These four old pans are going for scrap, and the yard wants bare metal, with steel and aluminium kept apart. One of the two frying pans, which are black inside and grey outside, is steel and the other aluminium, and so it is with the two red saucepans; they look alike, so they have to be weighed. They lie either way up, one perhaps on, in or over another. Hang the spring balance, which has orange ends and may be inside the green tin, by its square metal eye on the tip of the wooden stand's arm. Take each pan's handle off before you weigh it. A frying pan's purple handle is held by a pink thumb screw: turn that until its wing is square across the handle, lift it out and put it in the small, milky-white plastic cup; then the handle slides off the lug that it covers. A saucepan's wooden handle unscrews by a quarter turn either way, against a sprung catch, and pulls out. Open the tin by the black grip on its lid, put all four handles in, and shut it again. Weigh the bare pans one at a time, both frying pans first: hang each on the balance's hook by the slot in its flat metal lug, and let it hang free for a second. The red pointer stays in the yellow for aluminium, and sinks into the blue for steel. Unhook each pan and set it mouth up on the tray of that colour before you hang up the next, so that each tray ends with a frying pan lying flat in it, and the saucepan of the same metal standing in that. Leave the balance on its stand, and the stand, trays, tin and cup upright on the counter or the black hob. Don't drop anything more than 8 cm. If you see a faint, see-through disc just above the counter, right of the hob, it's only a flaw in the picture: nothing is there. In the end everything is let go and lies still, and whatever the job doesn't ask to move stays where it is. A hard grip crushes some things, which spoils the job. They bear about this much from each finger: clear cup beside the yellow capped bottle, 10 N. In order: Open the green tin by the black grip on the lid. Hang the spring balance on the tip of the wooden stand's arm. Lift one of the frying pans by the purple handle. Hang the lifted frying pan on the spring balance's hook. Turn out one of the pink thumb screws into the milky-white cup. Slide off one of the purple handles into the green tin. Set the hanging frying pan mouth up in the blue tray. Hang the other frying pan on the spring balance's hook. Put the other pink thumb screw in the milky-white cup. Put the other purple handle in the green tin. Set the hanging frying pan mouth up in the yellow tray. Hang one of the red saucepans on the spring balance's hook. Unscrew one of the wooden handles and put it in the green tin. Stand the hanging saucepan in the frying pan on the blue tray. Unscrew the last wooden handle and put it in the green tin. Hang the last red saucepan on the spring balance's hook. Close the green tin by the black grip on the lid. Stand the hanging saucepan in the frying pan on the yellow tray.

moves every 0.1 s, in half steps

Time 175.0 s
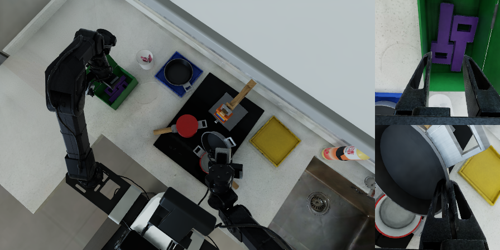C580 R536677260532565569593466489003 L422697326488598485421500562031

R564528473487518528497
R566528477487520528497
R569530480487522528497
R568530483487522528497
R570530489489522527497
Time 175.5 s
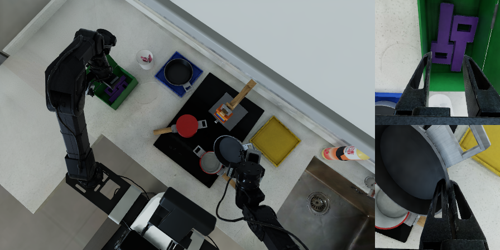C580 R552685254521580556596493474003 L422697326488598485421500562031

R570530493489524527497
R573532497489524527497
R572534499489524527497
R572538499487524528497
R572540502487524528497
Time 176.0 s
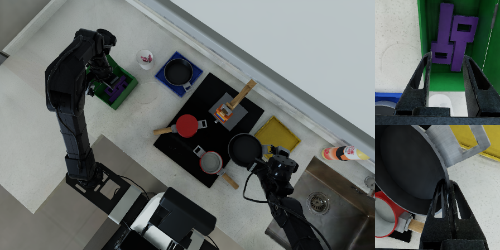C580 R568692254509588546588515455003 L422697326488598485421500562031

R573540504489526527497
R574540506489524527497
R548526504491514516497
R548528506491516516497
R552532508492520524497
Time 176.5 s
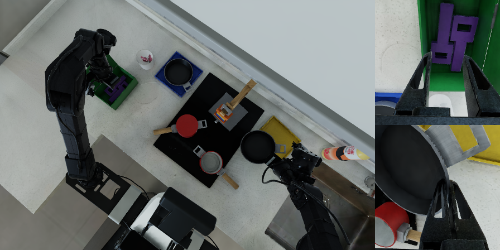C580 R579698256499592540577526442003 L422697326488598485421500562031

R549528505494516516497
R547530502494518516497
R546528507497522524497
R542522505497518514497
R540526502496516512497
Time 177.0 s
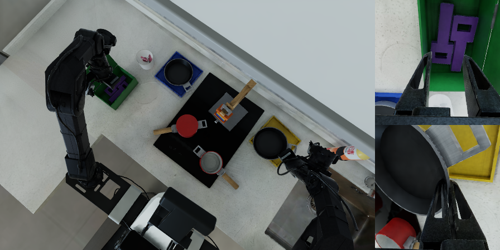C580 R591704258490592538560536428003 L422697326488598485421500562031

R534522504497516517497
R541522506498518516497
R526518499500512510497
R519516499498508508497
R517512500500508510497
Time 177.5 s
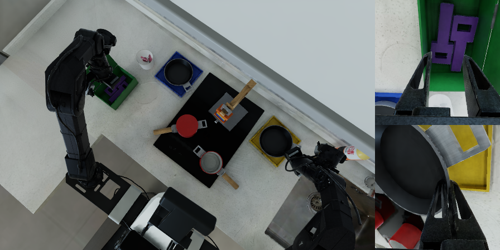C580 R597707260485591539548541423003 L422697326488598485421500562031

R521514503500510507497
R518516498498508508497
R515512497498506508497
R516512499500508507497
R516512499500508507497
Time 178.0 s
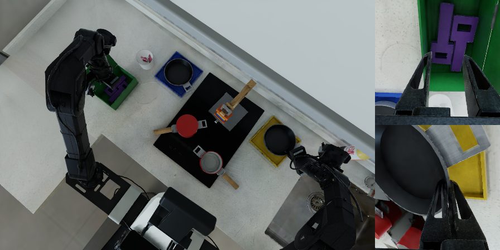C580 R600710260483590540541543420003 L422697326488598485421500562031

R513510498499506506497
R508506497
R502506496
R502504496
R502504496
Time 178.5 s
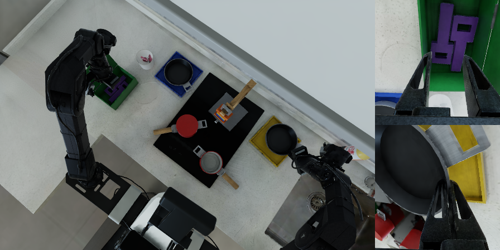C580 R602710261483590541539544419003 L422697326488598485421500562031

R501504497
R501504497
hold
hold
hold
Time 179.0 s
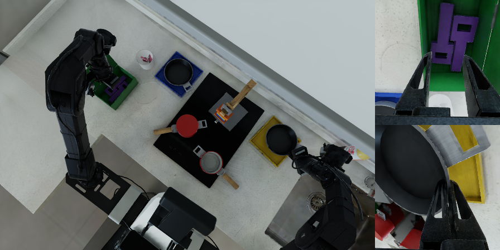C580 R602711260482590540538544419003 L422697326488598485421500562031

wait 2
R500516500502496499497
R500528500
R501532497500496500497
R499530496
R501522497
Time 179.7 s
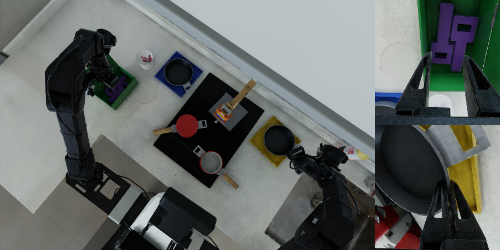C580 R602716260481589541540545420003 L422697326488598485421500562031

R500518500
R500512500
R499512498
R499516498
R499518498
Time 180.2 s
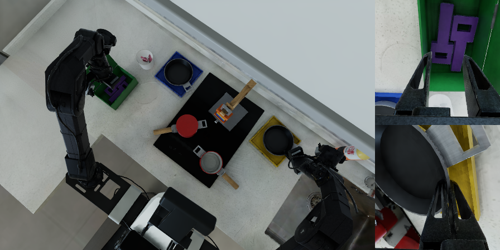C580 R603719261482589541541545420003 L422697326488598485421500562031

R499514498
R499510498
R499504498
hold
hold
R500500500502498499514
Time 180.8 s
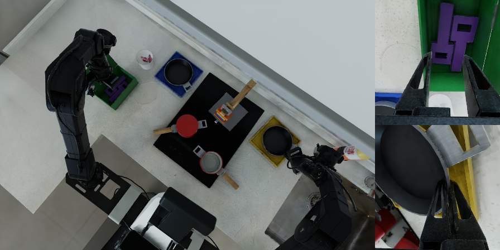C580 R602720260481589541540545420003 L422697326488598485421500562031

R500500500500500500508
hold
hold
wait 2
R503480493
R507458486
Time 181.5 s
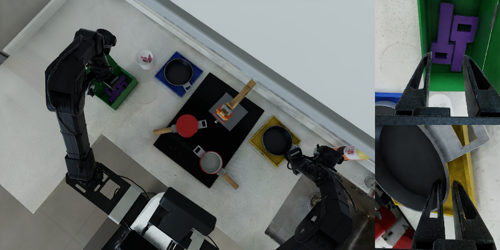C580 R602719259480590540540544420011 L422697326488598485421500562031

R512442485
R513438487
R507464493
R504486499
hold
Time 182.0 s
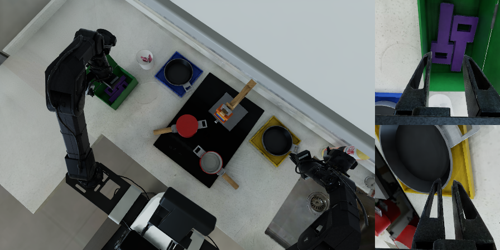C580 R604709257482589541540545420011 L422697326488598485421500562031

hold
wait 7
R471494496498492497500
R441488492496482493500
R421480491494478494500
R442482496496486498500
